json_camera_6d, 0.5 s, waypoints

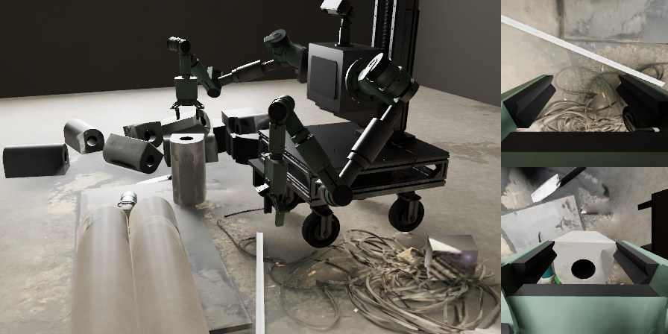R -285 -217 2259, 0 91 41, 100 -1 4, 75. L 68 157 1475, -3 94 34, -34 -33 88, 75. Camera 956, 0 -94 -34
{"right": {"position": [-0.285, -0.217, 2.259], "rotation": [-0.038, -0.408, 0.912, 0.999, -0.012, 0.036], "gripper": 0.075}, "left": {"position": [0.068, 0.157, 1.475], "rotation": [-0.939, 0.094, -0.332, -0.344, -0.328, 0.880], "gripper": 0.075}}

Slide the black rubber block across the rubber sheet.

{"right": {"position": [-0.288, -0.182, 2.288], "rotation": [-0.015, -0.416, 0.909, 1.000, -0.005, 0.014], "gripper": 0.075}, "left": {"position": [0.068, 0.157, 1.475], "rotation": [-0.939, 0.093, -0.331, -0.343, -0.328, 0.880], "gripper": 0.075}}
